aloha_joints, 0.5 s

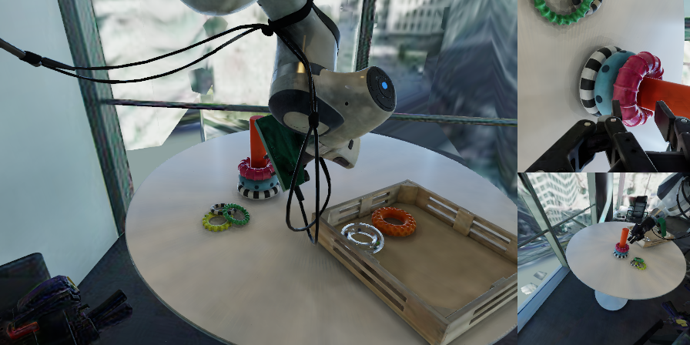R joints -26 43 23 -98 43 127 -32, 665 89 100, 6 74 -67, 6 66 75, 38. Camera 203 -438 458, 55 69 -48, 78 -63 0
[-0.457, 0.749, 0.409, -1.718, 0.744, 2.212, -0.557, 0.43]

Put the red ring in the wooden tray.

[-0.442, 0.787, 0.409, -1.711, 0.750, 2.244, -0.573, 0.43]
